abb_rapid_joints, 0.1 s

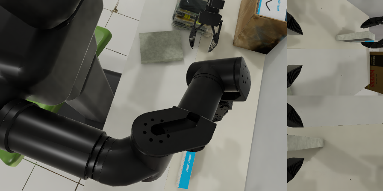R joints 84 -176 -66 -81 -55 67 37, 456 -17 147, 1 -9 -100, 100 0 1, 59. L joints -31 64 -55 -78 32 -18 -62, 394 250 131, 2 -81 -58, -100 0 -3, 59. Camera 297 -231 969, -8 27 -96, 96 28 0
T_ROB_R: MoveAbsJ [83.8,-176.1,-66.0,-81.2,-55.2,67.4,37.2], vmax, fine, tool0;
T_ROB_R: g_MoveTo 58.9;
T_ROB_L: MoveAbsJ [-30.7,63.8,-54.7,-78.0,31.5,-18.4,-62.3], vmax, fine, tool0;
T_ROB_L: g_MoveTo 59.0;

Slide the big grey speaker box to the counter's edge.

T_ROB_R: MoveAbsJ [81.7,-175.6,-66.7,-82.9,-56.0,68.5,38.0], vmax, fine, tool0;
T_ROB_R: g_MoveTo 59.7;
T_ROB_L: MoveAbsJ [-29.3,67.1,-54.8,-84.0,33.0,-12.5,-57.5], vmax, fine, tool0;
T_ROB_L: g_MoveTo 60.8;
